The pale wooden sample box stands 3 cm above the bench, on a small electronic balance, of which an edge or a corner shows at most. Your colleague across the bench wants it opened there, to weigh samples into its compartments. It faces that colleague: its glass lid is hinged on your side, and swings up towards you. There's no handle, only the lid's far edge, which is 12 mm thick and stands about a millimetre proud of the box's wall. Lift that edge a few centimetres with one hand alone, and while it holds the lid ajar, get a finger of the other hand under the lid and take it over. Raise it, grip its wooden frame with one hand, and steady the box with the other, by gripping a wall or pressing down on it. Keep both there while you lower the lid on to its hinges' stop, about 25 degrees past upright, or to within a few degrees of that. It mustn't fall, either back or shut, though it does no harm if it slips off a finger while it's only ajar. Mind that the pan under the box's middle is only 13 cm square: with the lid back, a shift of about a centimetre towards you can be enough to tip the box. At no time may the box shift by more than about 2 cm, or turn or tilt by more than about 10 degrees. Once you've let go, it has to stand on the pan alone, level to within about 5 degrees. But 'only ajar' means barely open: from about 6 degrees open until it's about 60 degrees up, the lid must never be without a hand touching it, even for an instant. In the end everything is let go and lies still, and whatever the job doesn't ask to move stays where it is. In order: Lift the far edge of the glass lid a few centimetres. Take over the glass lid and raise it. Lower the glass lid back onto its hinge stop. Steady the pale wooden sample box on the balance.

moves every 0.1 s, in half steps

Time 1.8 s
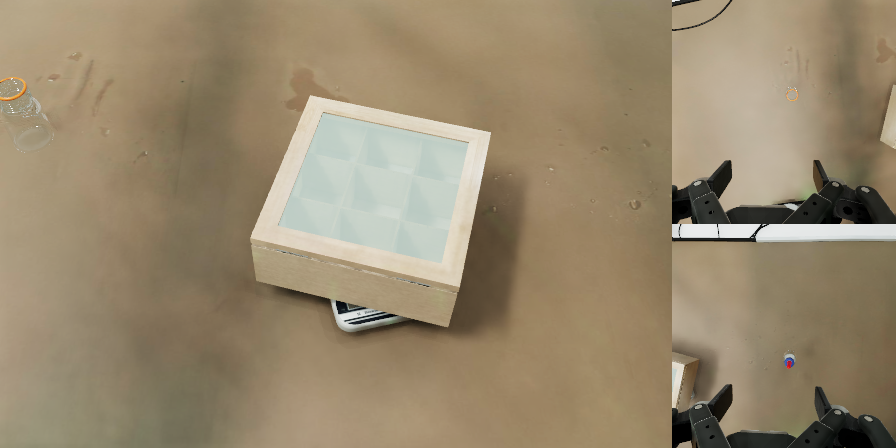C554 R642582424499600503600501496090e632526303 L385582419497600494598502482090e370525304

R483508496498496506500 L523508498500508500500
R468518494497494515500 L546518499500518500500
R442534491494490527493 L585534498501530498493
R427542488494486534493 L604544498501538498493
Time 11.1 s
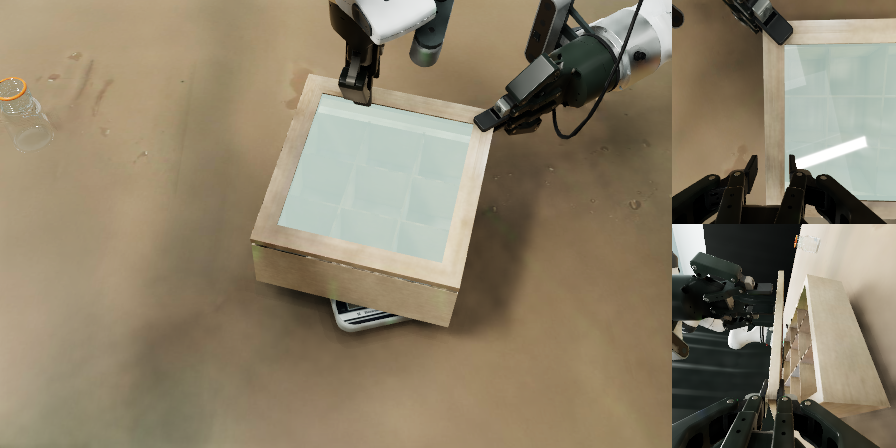C554 R543656400413513452506598518013e630563352 L511652412505598518472519406042e409556336

R498492499503500499490 L496462495497500501506
R498486496508500498490 L494452491
R498464489520500494490 L490434489491500503500
R495446482530500491490 L488426485488500504500
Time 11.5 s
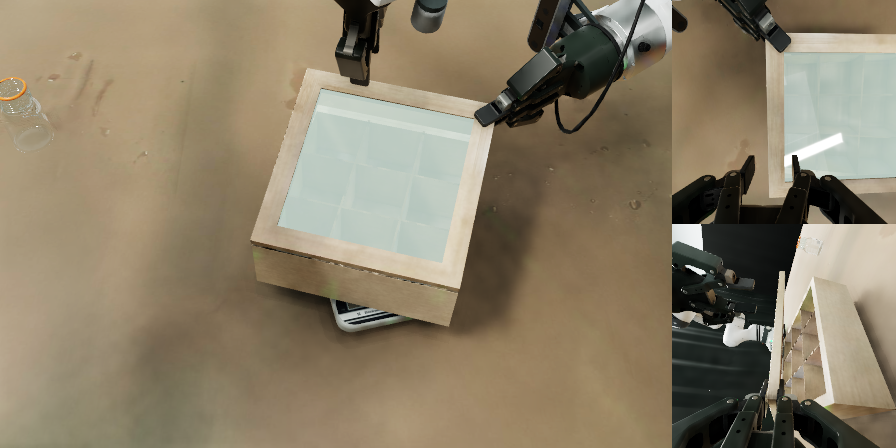C554 R543651399414520453508596527013e629557347 L510640410504599514472515405045e407553335

R492428468539500487490 L484416480482500505500
R488424459543500485490 L483416475478500508500
R486424448546502484490 L478418464473500509500
R485426443548502485490 L479422463471500508500
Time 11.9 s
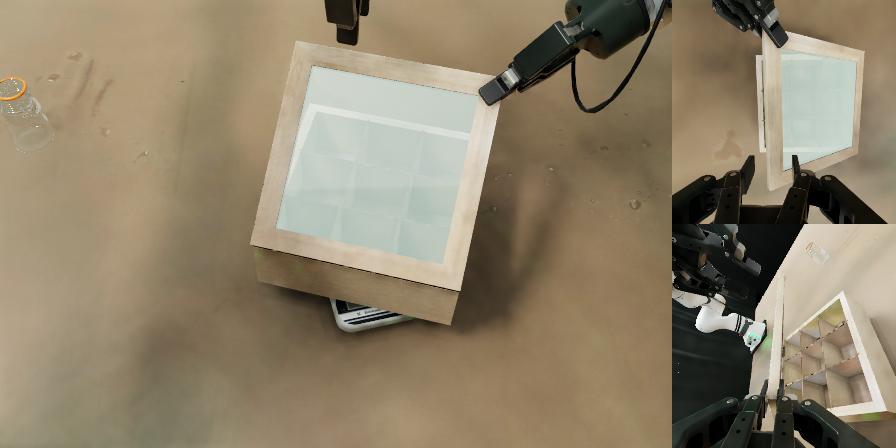C554 R540635391417543464517580557013e625536324 L506622403499600498472498404045e407552334

R481432433549502487490 L477436454472500506500
R481438430546502487490 L475444446474500507500
R478448427546502487490 L474458438476500508500
R478454424546502487490 L470468436478498508500
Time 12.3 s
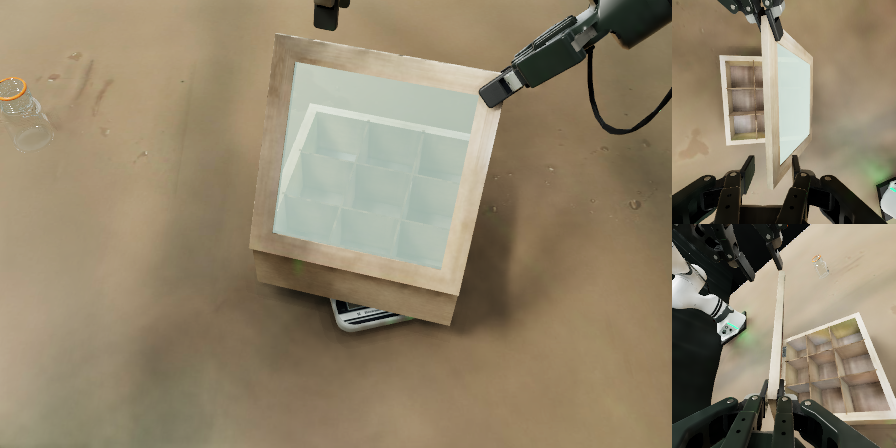C554 R537623378423561483524553582013e622524291 L500610391493598479472478406045e408553334

R479466429541502488490 L472490437485498505500
R480474435534502491490 L470504436489500502500
R487486451525500495490 L476522442
R490490460519500496490 L483532453500498500500
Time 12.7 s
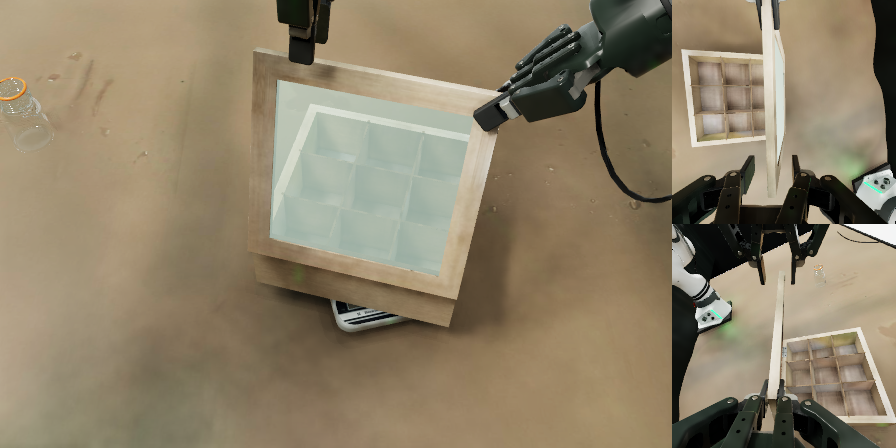C554 R533618367427568498527532591013e622524267 L495610379491596472472471408045e402545330

R493496474511500498490 L490532472506498499490
R494498484506500499490 L493526481506498499490
R497500493 L497514493503498499460
R498502496 L500510500500498500465
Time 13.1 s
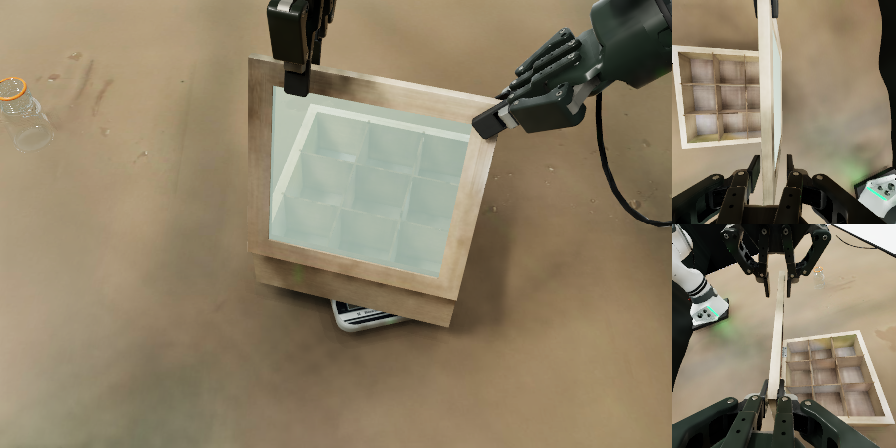C554 R533617364428570502527526593013e622525262 L494615374492596475473474407028e398540326

R499502494 L501504506501500498466
R498502496 L502502504501500498476
R498500496 L499502502500500500485
L500502500500498500487
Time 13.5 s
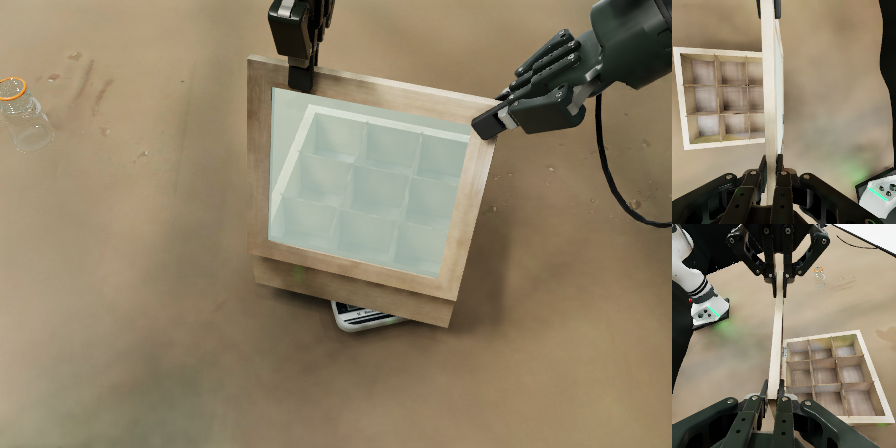C554 R532617364428569502527526593013e623525262 L494615375492597475473474407013e398540326

L500502500500498500487
L500502500500500500487
L501502503
hold
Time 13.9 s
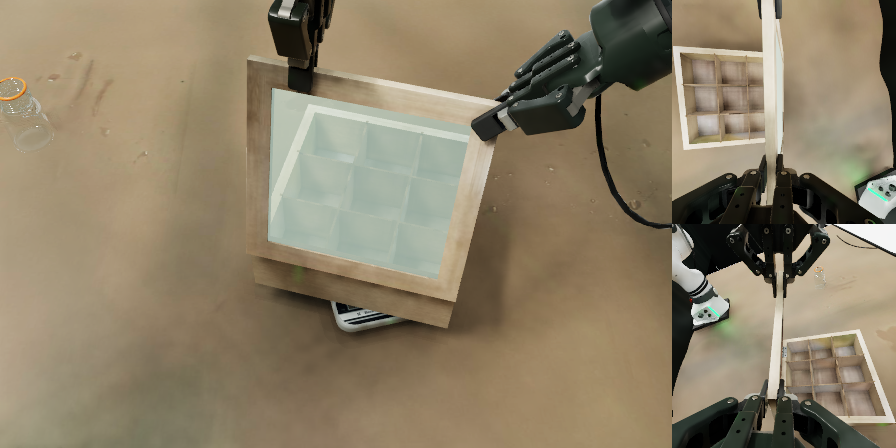C554 R532617363428569502527526593013e623525262 L494615375492597475473474407013e398540326

R501500498500500500528
R501500498500500500528
R516500494500500500527
R533496497503502499518
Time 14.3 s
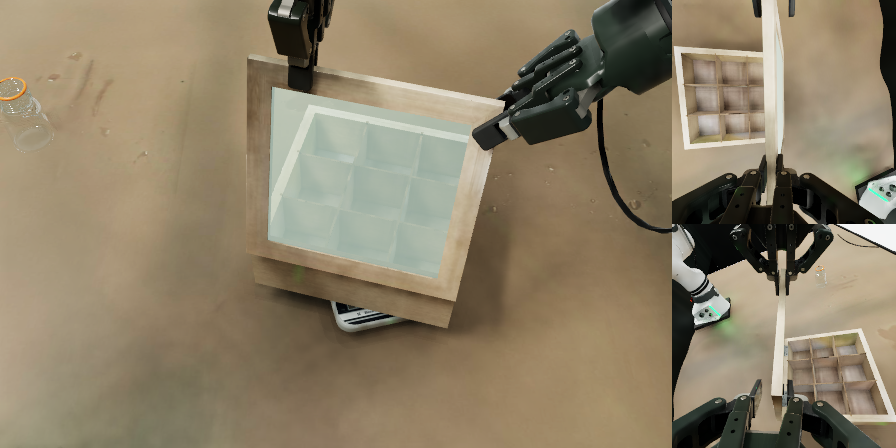C554 R534617362428569501527526593036e623525261 L494615375492597475473474407013e398540326

R549498494503500499508
R556502494
R555522536505500496500 L501500498
R551542571510500492500
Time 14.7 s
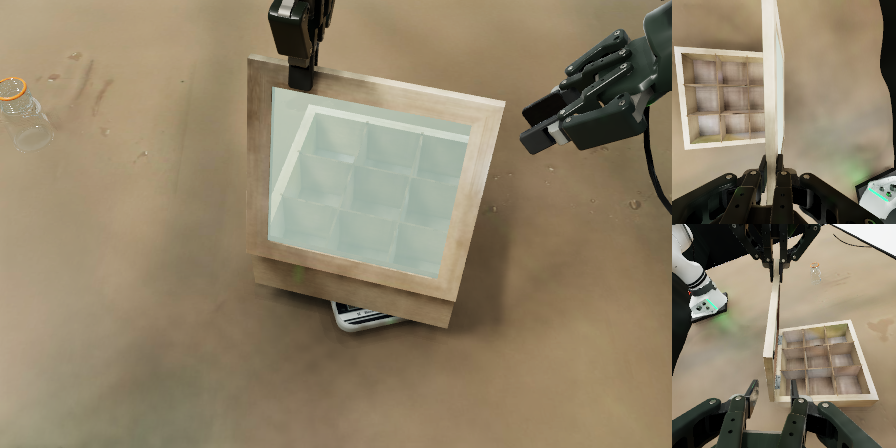C554 R544620365429571504528522593039e624526259 L494615375492597475473474407013e398540326

R533562593510500492500 L500500496
R522564591509498494500 L499498494503500499490
R513566587510498492500 L498498492
R508568584510500492500 L497498491504500498490
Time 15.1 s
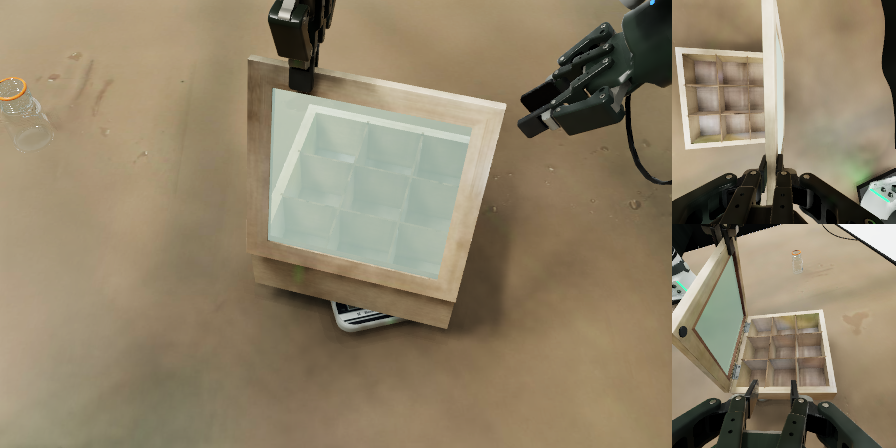C554 R549634382433574508528515595039e621523281 L494615374493597477472476407013e397539324

R502574582509500494500 L497498491504500498490
R497576582510500495500 L495498490504498498490
R490576582510500495500 L495498490
R484578576510500495500 L497498491503500499490
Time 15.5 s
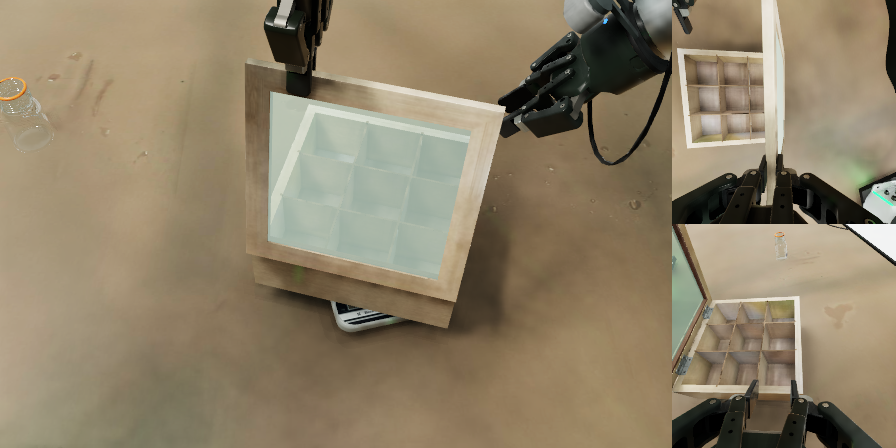C554 R548648396436576512528508596039e620526302 L493614373494598479473478406013e396537322

R470580564512500493500 L497498491503500499490
R463582557513502492500 L497498491
R456566538509502494500 L495500492
R459552526 L496500495501500498490
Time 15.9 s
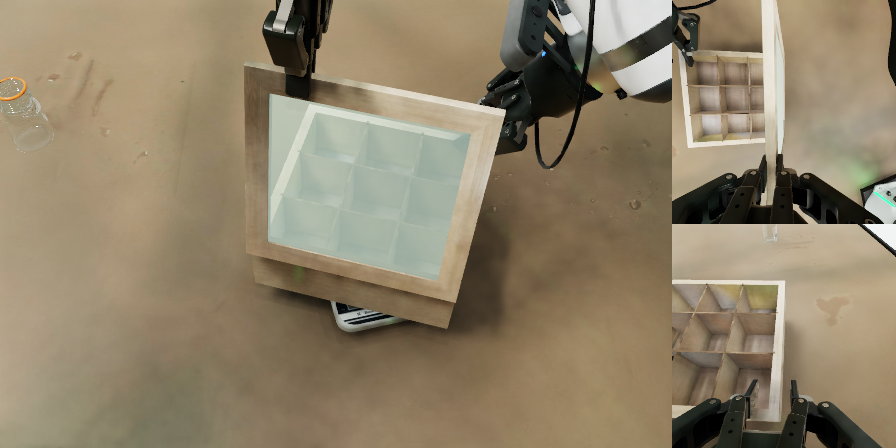C554 R539667406440578517528500596039e615536323 L493614372494598481472480406013e395536320

R475532520 L496500495
R485522516 L498500496
R491508511502500501461
R496502507502500501461
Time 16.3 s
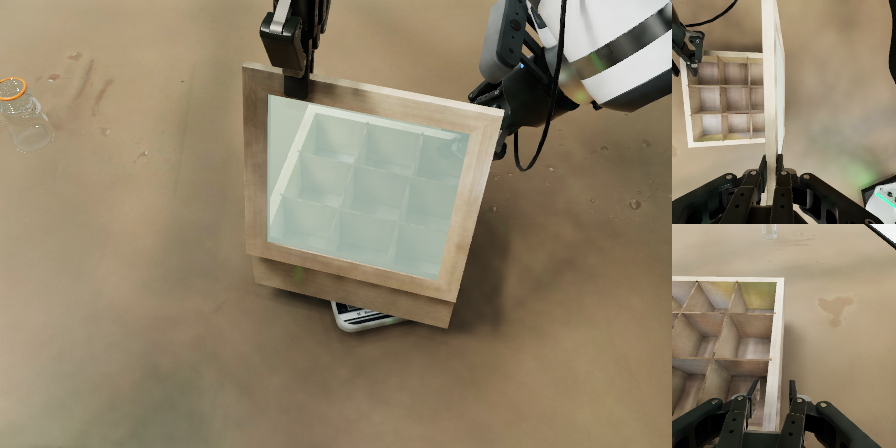C554 R536671407440578517528500596031e614539328 L493614372495598482472481406013e394535320

R502498508502502501464
R505498508500502500474
R503498507500500500483
R505498508500500500487
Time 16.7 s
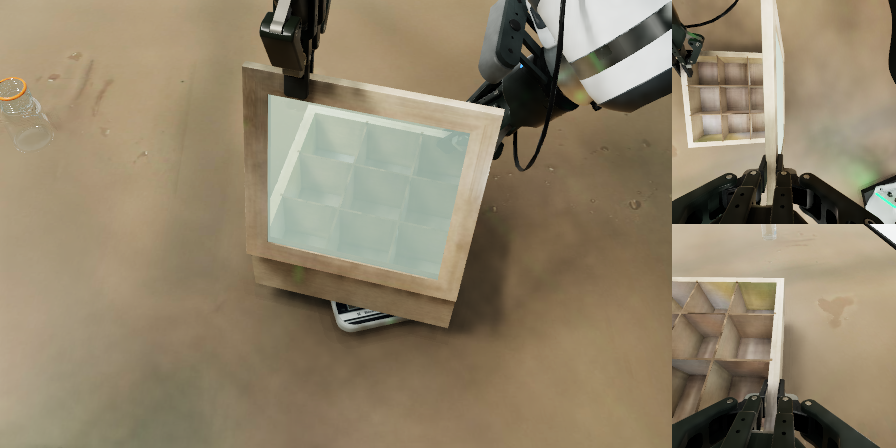C554 R536671407440578517528500596014e614539328 L493614372495598482472481406013e394535320

R505498508502500501487
R503498507502502501487
R501498506
R501500506
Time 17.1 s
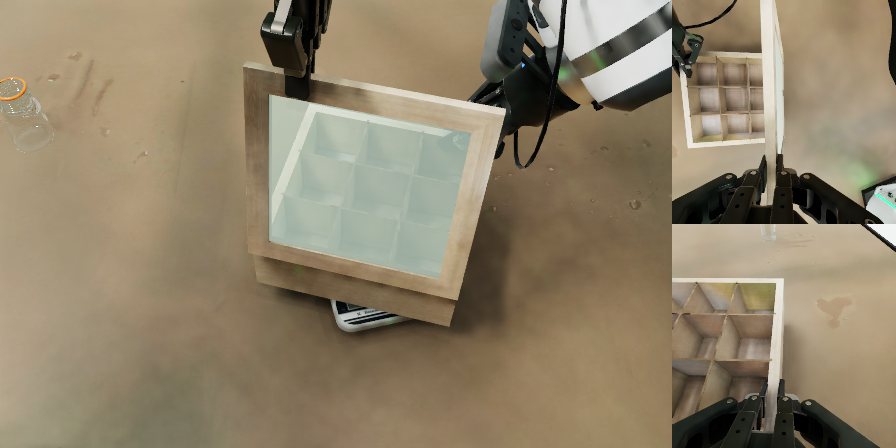C554 R536671408439578517528500596014e614539328 L493614372495598482472481406013e394535320

R502500504
hold
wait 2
L494498484507500500490
L491496470514500497490
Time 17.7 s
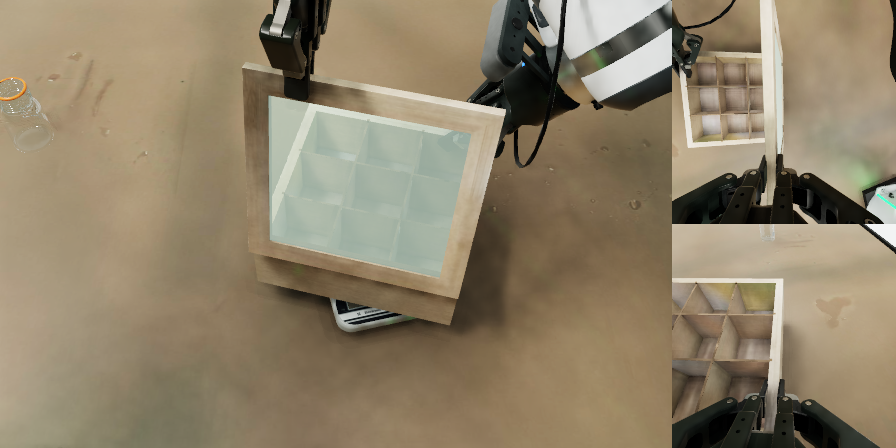C554 R536671408439578518528500596014e614539328 L493614370495599484472484405013e393533316

L482498450526500493490
L480498442530498491490
L477504435535498490490
L479506436535498490490
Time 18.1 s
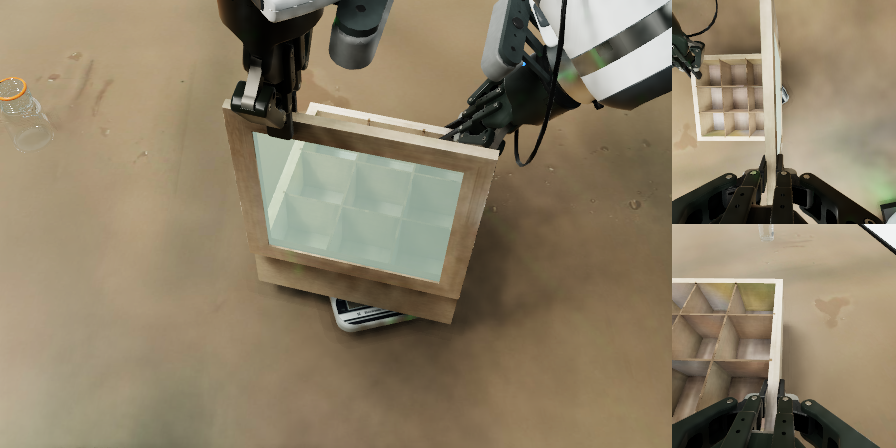C554 R536671408440578518529500596014e614539328 L489614358501600507472507404013e384525294

L480512439535500490490
L480514442533500490490
L482516450530500491490
L485516457527500491490
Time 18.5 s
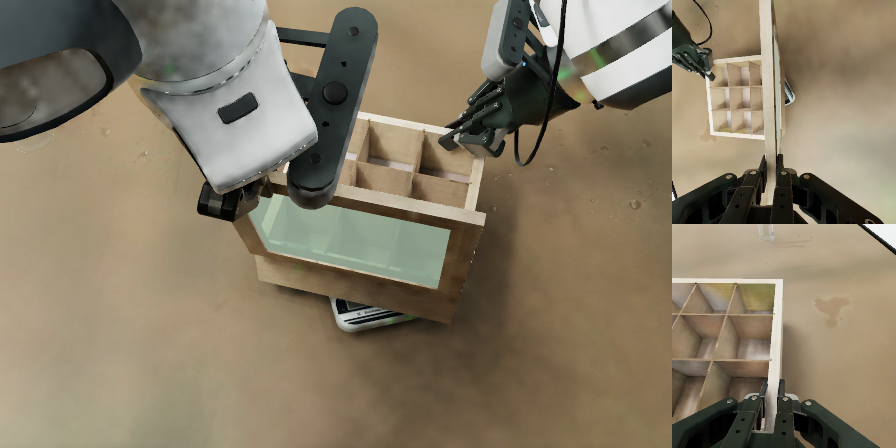C554 R536671408440578518529500596014e614539328 L486617346508595529473530409013e376524273

L488512471520500494490
L491510480515498495490
L495504492509498497490
L498502496506500499490
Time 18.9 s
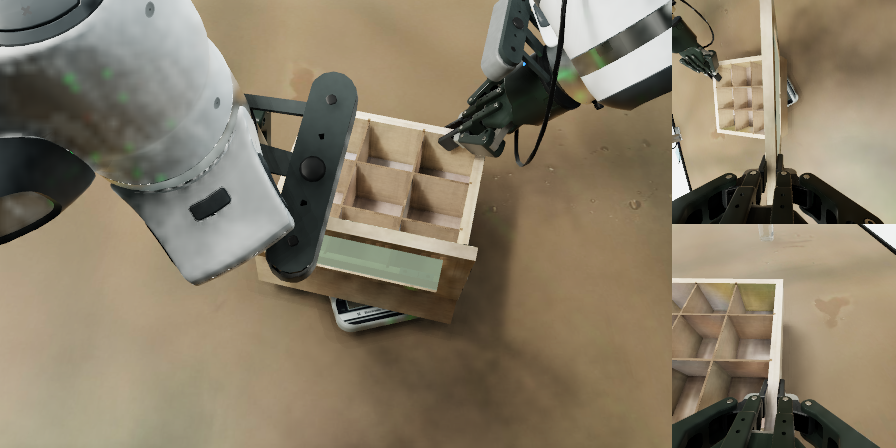C554 R536671408440578518529500596014e614539328 L484619341511592538474539412013e372525265

hold
L501498506
L501498506
L501498506
L501498506
L501498506
L501498506
L501498506
L500498504501500498514
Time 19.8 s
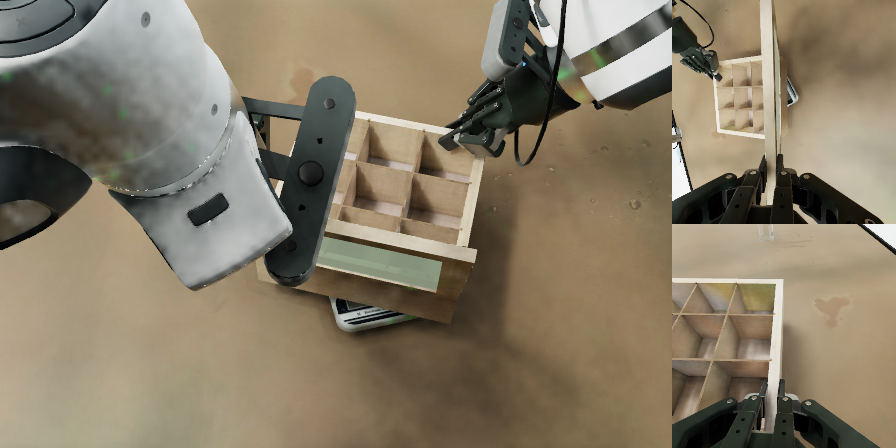C554 R536671408440578518529500596014e614539328 L484619341511592538474540412013e372525264

L500496504501500498513
L501494503501500498532
L504488500501500498524
R501498503500500500522 L501474491502500501516
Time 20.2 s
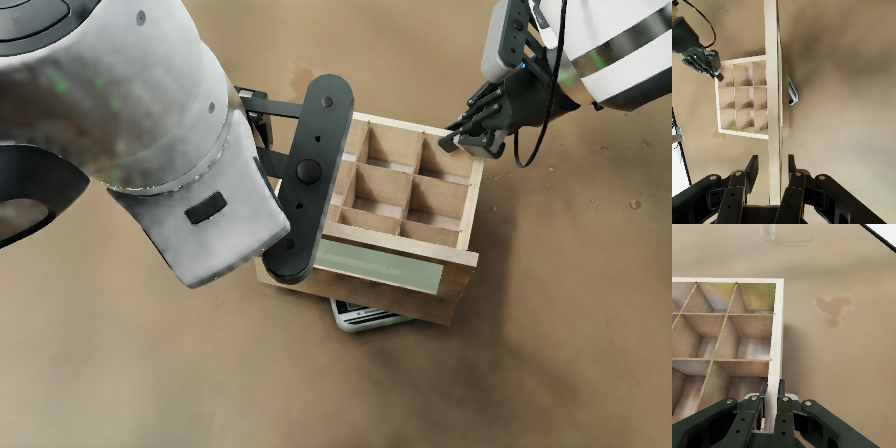C554 R536671408439578518528500596014e614539328 L484618341511592538474540412041e371525264

R501496503500500500522 L497462486502500501507
R507486500500500500521 L496440476
R518478498500500500513 L492432471
R535456490 L492438476
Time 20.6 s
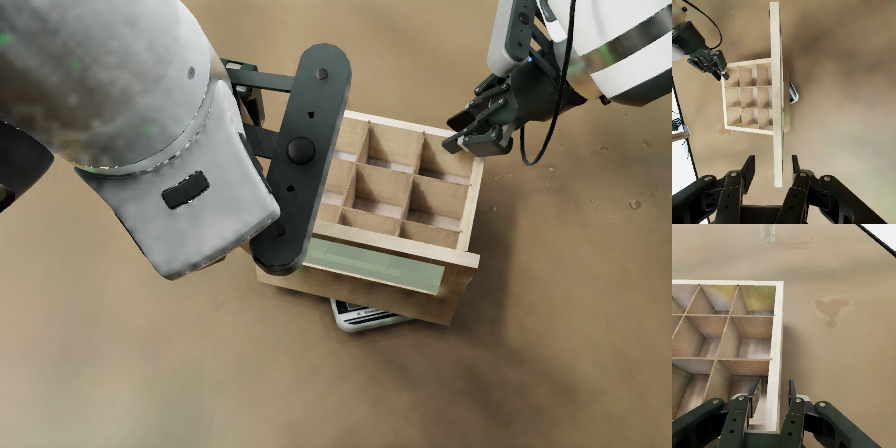C554 R538669408439578518528500596035e615538326 L483609337511591539474541412044e368526260

R548442485 L494450480
R545442486 L498472489
R534458488 L500482493
R515486495 L501490498
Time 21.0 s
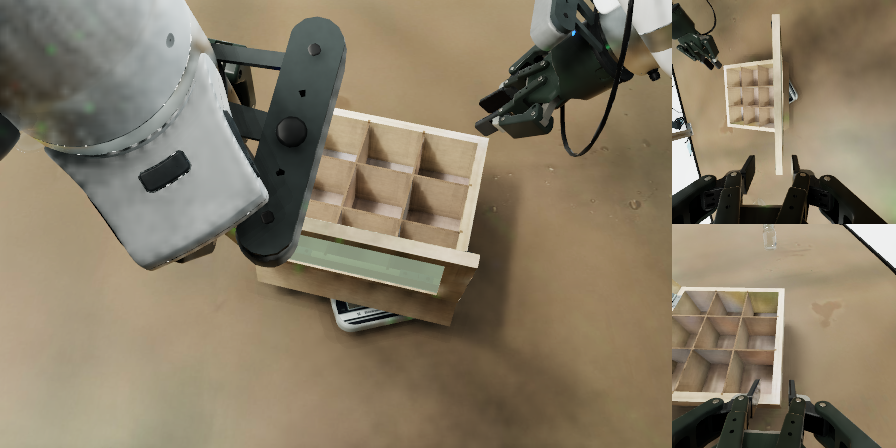C554 R546658405439578518528500596035e618531315 L482603335511591539474540412044e365527258

R506498499 L501492498
R502502501 L501494498
L501494498
L501494498
L501494498
L501496498
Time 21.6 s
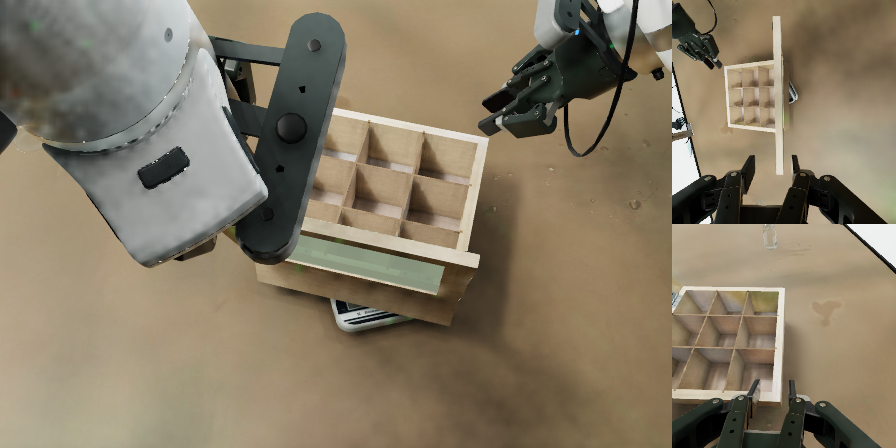C554 R547657405439578518528500596035e618531314 L482602335511591539474540412044e365527258

hold
hold
hold
hold
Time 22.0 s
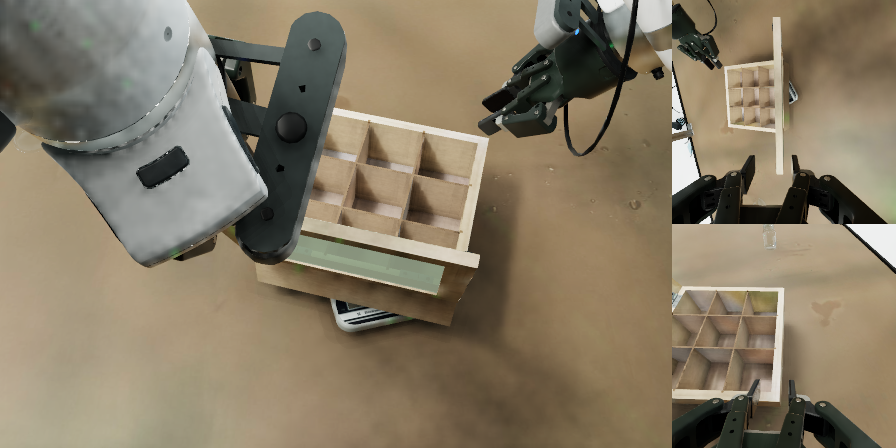C554 R547657405439578518528500596035e618531314 L482602334511591539474540412044e365527258

hold
hold
hold
hold
